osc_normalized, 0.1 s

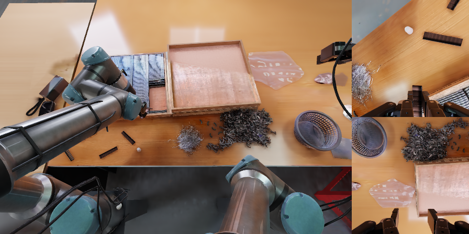R 367 -372 426, 47 -1 -88, 2 100 -1, 48. L 389 177 83, -20 -33 -92, 43 82 -38, 17. Camera 48 24 787, 42 1 -91, -1 -100 -2

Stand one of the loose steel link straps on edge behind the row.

[0.000, 0.000, 0.000, 0.000, 0.000, 0.000, -0.10, 0.009, 0.007, 0.000, -0.039, 0.022, -0.009, 0.99]
